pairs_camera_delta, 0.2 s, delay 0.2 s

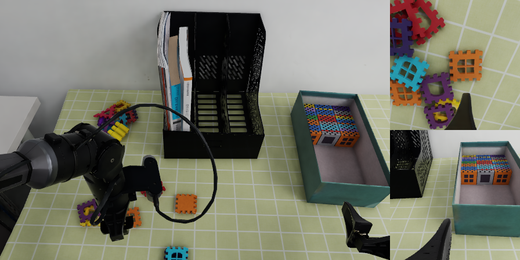R 322 143 511, -2 -48 88, 100 4 5, 100. L -146 170 573, -3 66 75, 25 73 -63, 56. Camera 629, 1 -65 -76

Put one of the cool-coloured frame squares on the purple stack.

R: position x=+0 y=+0 z=+0 rotation rx=+0.0 ry=+0.1 rz=+0.0 | L: position x=-60 y=-25 z=+15 rotation rx=-0.2 ry=-4.8 rz=-5.6 grip=+1
